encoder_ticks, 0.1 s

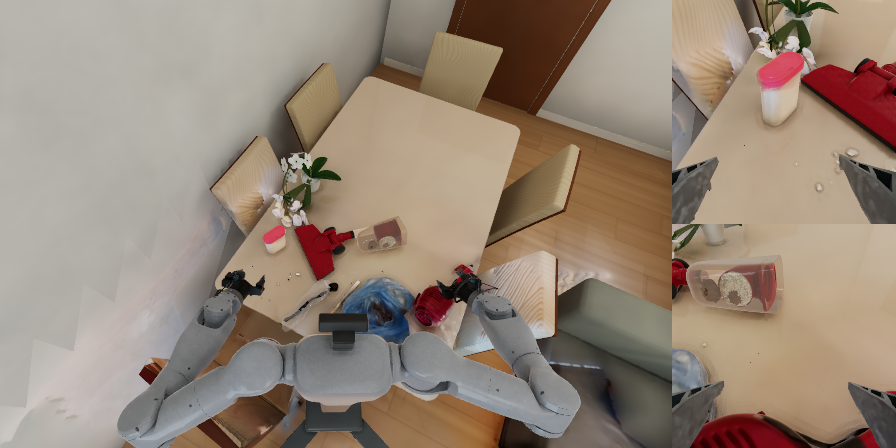R joints -15 23 -21 -111 70 0 19, 341 -409 165, 74 30 -60, 37 -93 -1, 82. L joints 162 -30 -131 -132 -65 18 6, 352 305 169, 78 -21 -59, -25 -97 1, 83. Camera -146 38 1389, 50 -3 -86, -1 -100 2
1879,2312,1805,789,2843,2049,2268,82,3896,1711,553,548,1313,2256,2112,83

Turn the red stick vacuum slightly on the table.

1879,2298,1813,781,2825,2064,2257,82,3896,1711,553,548,1313,2256,2112,83
